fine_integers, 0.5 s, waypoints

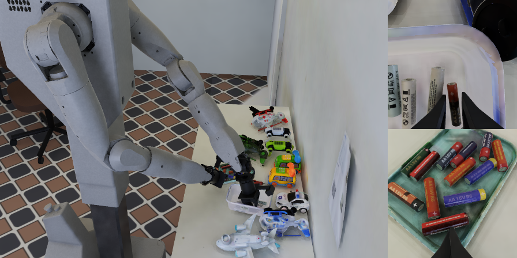R 467 200 21, 34 67 -65, 89 -45 0, 0. L 620 37 20, 32 -16 -93, -21 -97 9, 16. Base. Camera 592 -1277 1303, -14 81 -56, 99 17 0
46668,20009,2055,-21432,-13253,-9820,0,61998,3669,2031,29580,-2877,5124,1611,0,0,0

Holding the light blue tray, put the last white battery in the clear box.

46173,19426,1376,-21567,-13329,-9596,0,62078,3917,1808,29648,-2823,5117,1625,-5,13,-6
